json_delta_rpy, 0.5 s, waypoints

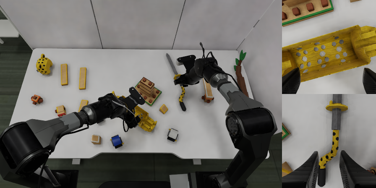R 426 -210 109, 23 10 -97, 31 -95 -3, 28. L 269 37 105, 22 -22 -95, -77 -63 -3, 81. Camera 4 -2 856, 43 -1 -90, 2 -100 2

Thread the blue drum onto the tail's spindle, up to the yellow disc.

{"right": {"position": {"x": 10.7, "y": -6.0, "z": -23.5}, "rotation": {"roll": -2.3, "pitch": 3.4, "yaw": -1.5}, "grip": 0.27}, "left": {"position": {"x": -69.2, "y": 40.0, "z": -14.8}, "rotation": {"roll": 2.0, "pitch": 2.6, "yaw": -8.5}, "grip": 0.80}}
